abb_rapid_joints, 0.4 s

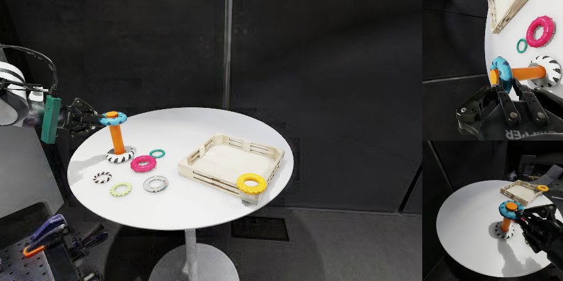R joints 50 15 6 -140 -108 121 65, 439 350 174, 92 -8 -38, -38 2 -93, 28. Camera 189 -478 520, 61 63 -48, 72 -69 0
MoveAbsJ [50.3,14.6,6.3,-140.5,-107.9,121.4,64.9], vmax, fine, tool0;
g_MoveTo 27.9;

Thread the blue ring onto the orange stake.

MoveAbsJ [50.8,26.2,6.1,-136.2,-113.6,117.9,73.3], vmax, fine, tool0;
g_MoveTo 0.0;
